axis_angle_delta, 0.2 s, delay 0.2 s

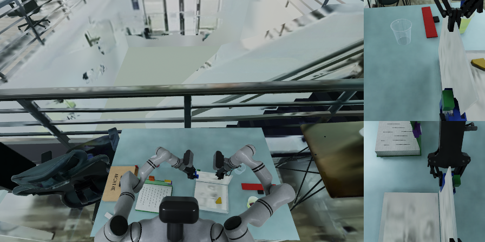R 334 -225 198, 4 30 -95, 99 -12 1, 3. L 357 -95 126, -7 -59 -80, -99 12 0, 22. Camera -72 -48 1233, 62 4 -78, 2 -100 -3

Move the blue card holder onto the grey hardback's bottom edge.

right position: 0.0 0.3 0.0; rotation: 0.96 0.07 0.28 0.5; gripper: 0.0
left position: -0.2 -1.1 0.3; rotation: -0.99 0.08 -0.15 0.6; gripper: 0.0
